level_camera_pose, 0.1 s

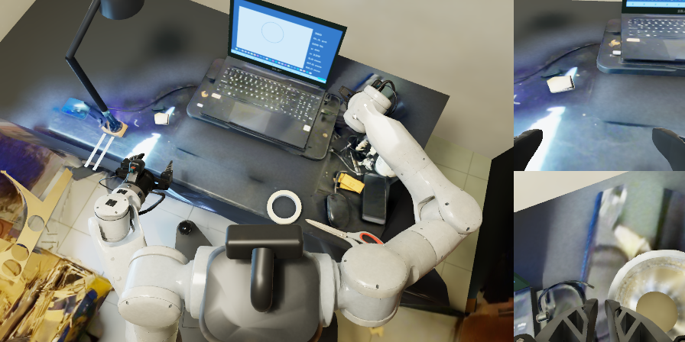R 314 1053 584, 16 82 55, 78 24 -58, 8. L -283 1042 386, 22 56 80, 96 1 -27, 82. Camera 1162, 1 95 32, 100 -1 0
R578763396516582555578524442008 L429760347522556580596501473082

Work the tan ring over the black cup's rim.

R578759396516582555578524443009
